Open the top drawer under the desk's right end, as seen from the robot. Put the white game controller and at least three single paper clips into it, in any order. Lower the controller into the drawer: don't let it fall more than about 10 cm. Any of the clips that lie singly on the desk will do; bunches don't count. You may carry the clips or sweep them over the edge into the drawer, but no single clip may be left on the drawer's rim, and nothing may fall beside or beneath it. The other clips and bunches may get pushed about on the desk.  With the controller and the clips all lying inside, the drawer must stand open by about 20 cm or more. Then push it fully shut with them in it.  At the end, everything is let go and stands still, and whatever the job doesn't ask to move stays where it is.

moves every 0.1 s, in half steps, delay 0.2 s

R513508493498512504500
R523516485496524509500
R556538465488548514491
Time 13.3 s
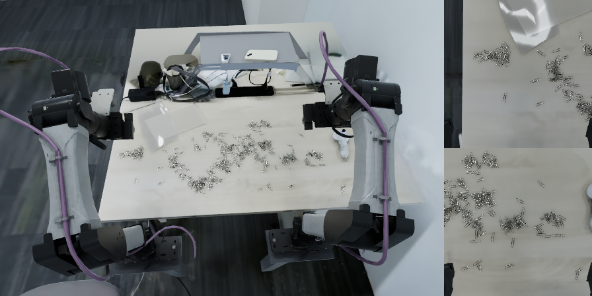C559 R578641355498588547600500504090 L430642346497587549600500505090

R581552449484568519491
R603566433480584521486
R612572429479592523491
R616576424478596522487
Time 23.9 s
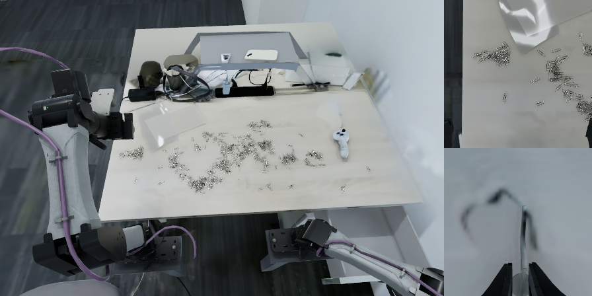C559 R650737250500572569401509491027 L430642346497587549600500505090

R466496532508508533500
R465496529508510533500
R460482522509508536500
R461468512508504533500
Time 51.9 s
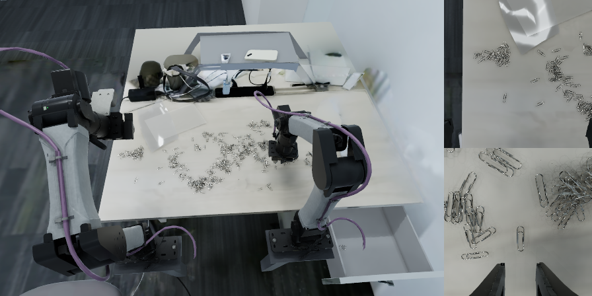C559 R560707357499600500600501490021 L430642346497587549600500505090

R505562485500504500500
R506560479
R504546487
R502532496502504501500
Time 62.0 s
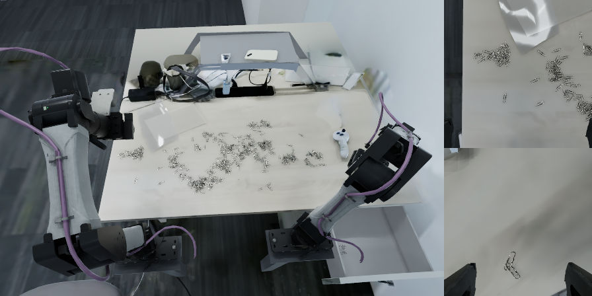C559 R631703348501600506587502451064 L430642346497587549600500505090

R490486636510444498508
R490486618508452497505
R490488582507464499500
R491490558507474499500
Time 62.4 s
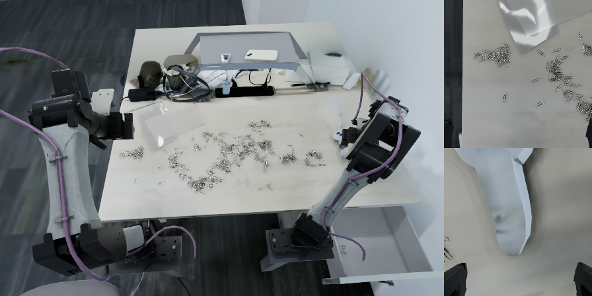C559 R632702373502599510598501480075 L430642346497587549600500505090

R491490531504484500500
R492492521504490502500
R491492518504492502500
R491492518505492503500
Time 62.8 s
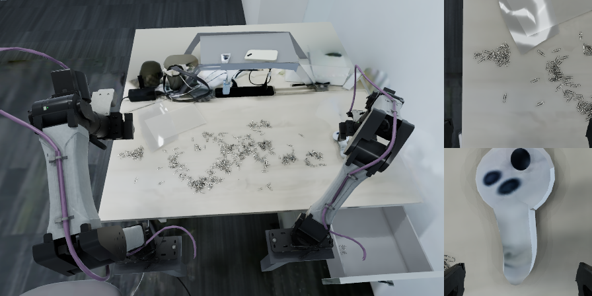C559 R632702376501599511599500486075 L430642346497587549600500505090

R489492517506492501500
R491492518506494501500
R493492519506494501500
R496492516504496500500
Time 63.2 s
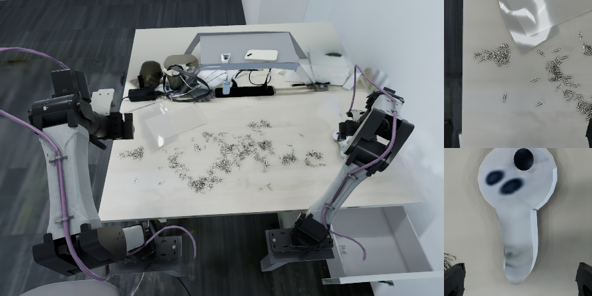C559 R632702377500599510599501488075 L430642346497587549600500505090

R500496509
hold
R499504497
R499504497
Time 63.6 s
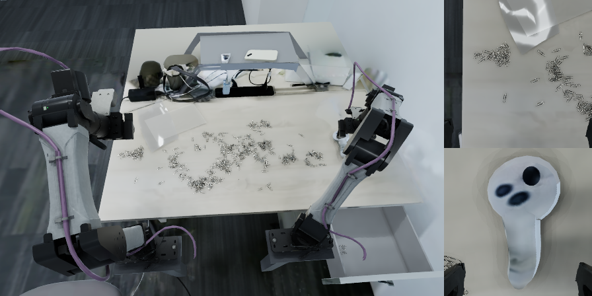C559 R631700379500599513599501490075 L430642346497587549600500505090

R499504497
R499504497
R499504497
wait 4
R504512504504500497500
R510524512506498496500
R510544512504498496500
R512558513504496497500
R508566506
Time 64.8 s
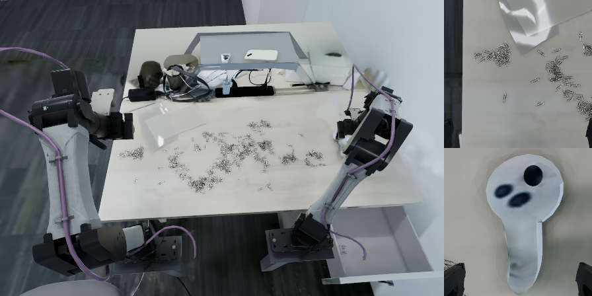C559 R631705379501599513600501490075 L430642346497587549600500505090

R505568503500496500500
R505550503
R508532506501498498500
R508514506
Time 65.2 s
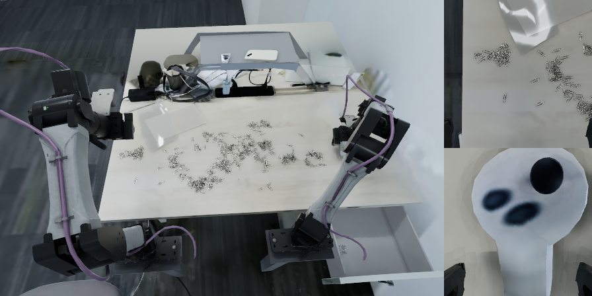C559 R631716379499599511600502492075 L430642346497587549600500505090

R507504504
R505498503
R504498502
R504498500
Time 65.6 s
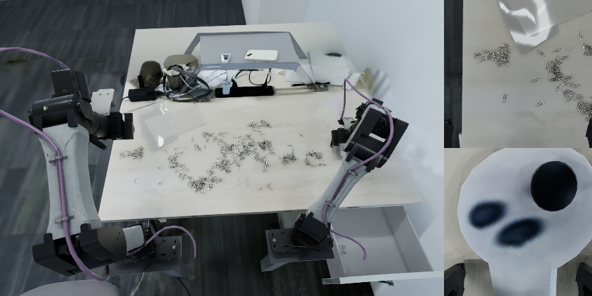C559 R631717380500599512600501492075 L430642346497587549600500505090

R504498500
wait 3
R503498499500500500460
R503498499500500500460
R502498501500500500463
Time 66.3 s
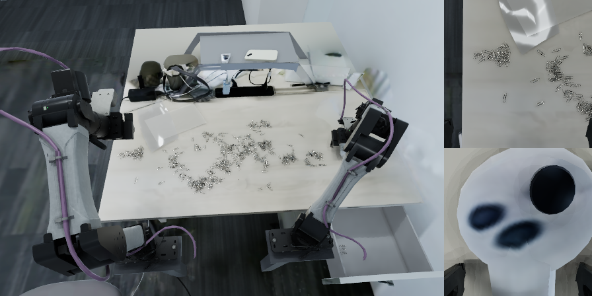C559 R632717380500599512600501493047 L430642346497587549600500505090

R500498500500500500482
R500498500500500500482
R500498500500500500483
hold
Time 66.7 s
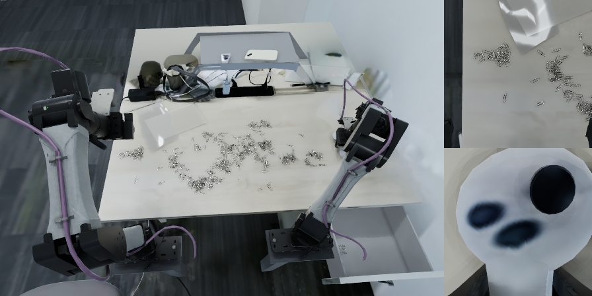C559 R632717380500599512600501493037 L430642346497587549600500505090

R494484490499500502490
R486470479496500504490
R483440476496500503490
R479412474499500502490
R487404482
R495408493509500496490
R498434499507500495490
R501456503506500496490
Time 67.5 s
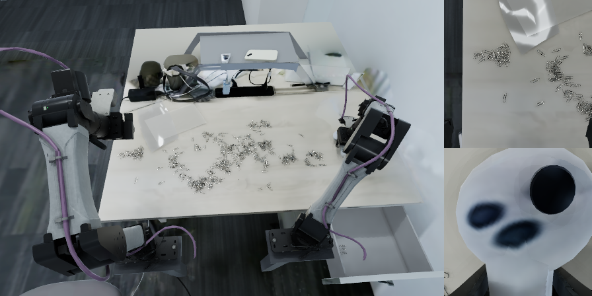C559 R629709376498600510600503493037 L430642346497587549600500505090

R502464505506500496490
R504464506507500495490
R504464509507500495490
R505464507507500495490
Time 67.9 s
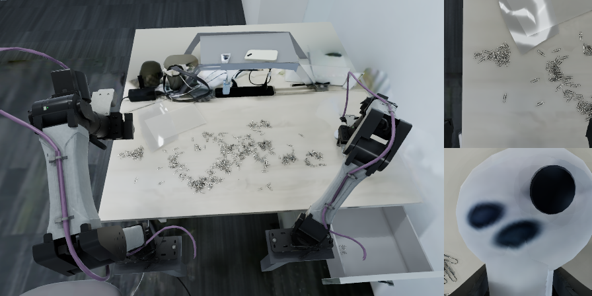C559 R628708375498600509600503493037 L430642346497587549600500505090

R505468507507500495490
R505474507506500496490
R505484507
R503496504
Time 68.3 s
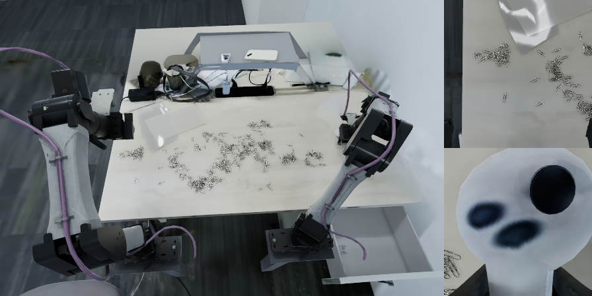C559 R629703376500599512600501493037 L430642346497587549600500505090

hold
R498504499
R498504499
R498504499
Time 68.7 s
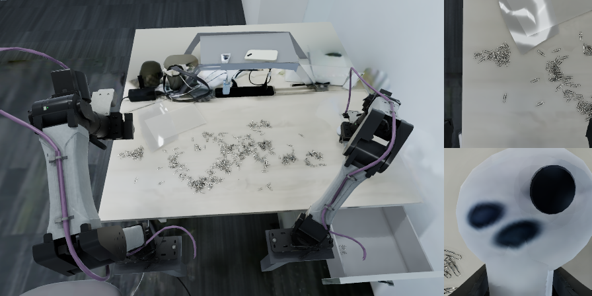C559 R629703376500599512600501493037 L430642346497587549600500505090

R498504499
R500504500
R498504499
R500504500
R498504499
R498504499
R507504490503510499490
R515502479504520497490
R527500433503538499490
R541492395503556499490
R554484361504570497490
R559484351503576495490
R558488348501578494490
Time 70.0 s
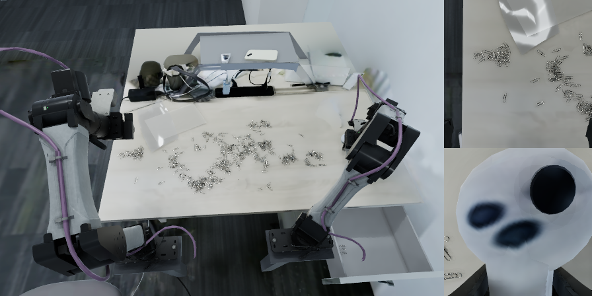C559 R634703358501599511594503467037 L430642346497587549600500505090

R558494348500576496490
R558496345497578496490
R557498343497578496490
R558496341498580495490
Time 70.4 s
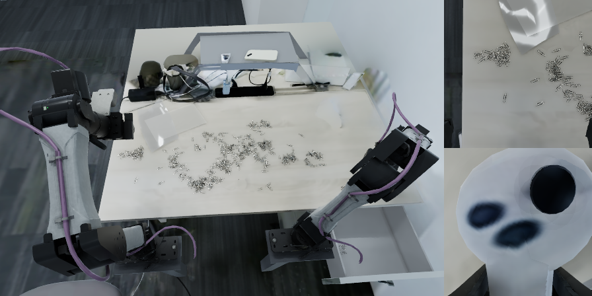C559 R641701335505599511577503436037 L430642346497587549600500505090

R559496342499582493490
R566506345498582490490
R571518350498582486490
R566550368498568486490
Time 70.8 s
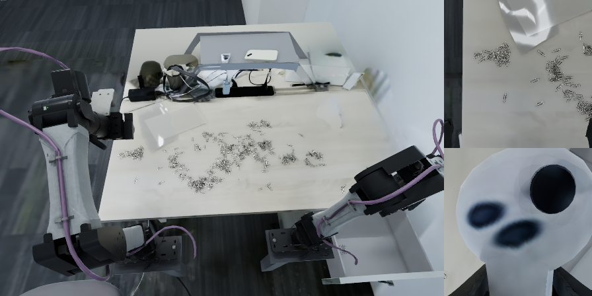C559 R652700306512599508539503408037 L430642346497587549600500505090

R562582386498556486490
R541632422497538492490
R526662453497524496490
R512672477496516498490
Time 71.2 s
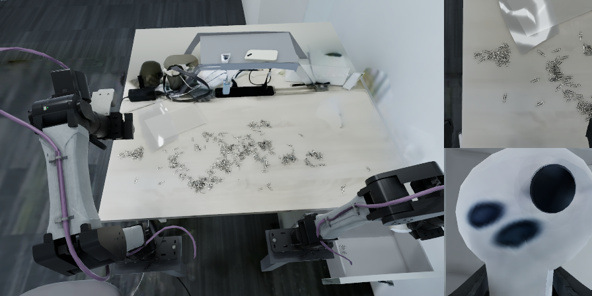C559 R659713289517599504512502401037 L430642346497587549600500505090

R511668487496510496490
R509650491496508494490
R504638491496508491490
R500616491496506494490
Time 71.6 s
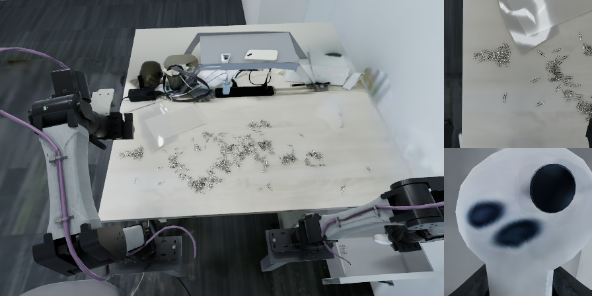C559 R657737288512599504509503400037 L430642346497587549600500505090

R493602492496506496490
R491582491496506496490
R488568492495506497490
R487552491496506500490
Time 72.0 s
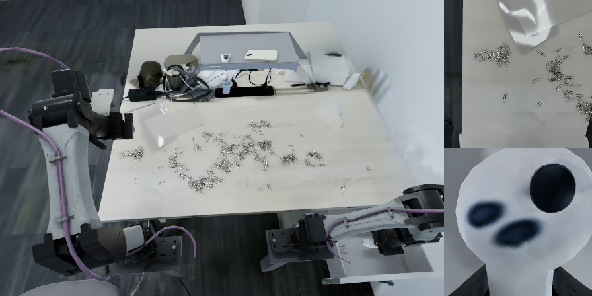C559 R656753288512599504508503400037 L430642346497587549600500505090

R482542491495506502490
R485530490495504502490
R487522491495504502490
R485520490496504503523
